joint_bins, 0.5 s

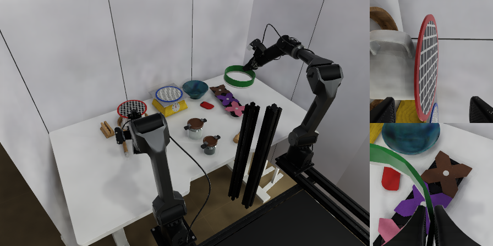R joints -20 85 -75 36 54 -57, 398 -335 232, 64 29 -71, 41 -91 0, 6. L joints -5 104 -41 13 -51 -96, 466 225 115, 95 -27 -18, 18 -5 98, 58. Camera -393 497 848, 64 -40 -66, -53 -85 0

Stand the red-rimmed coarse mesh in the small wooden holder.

128 128 128 128 128 128 0 125 139 111 127 134 128 151
